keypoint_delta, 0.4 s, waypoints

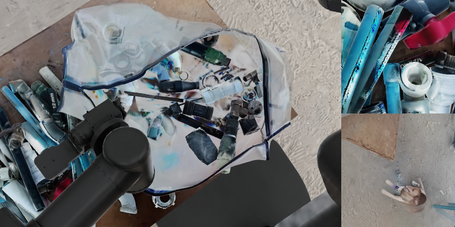R 321 729 442, -62 58 53, 66 2 75, 105. L -176 927 107, -20 98 -7, -61 -7 79, 17. Camera 970, 0 98 20, 100 0 0

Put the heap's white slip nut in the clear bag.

L500502503503500497498499504
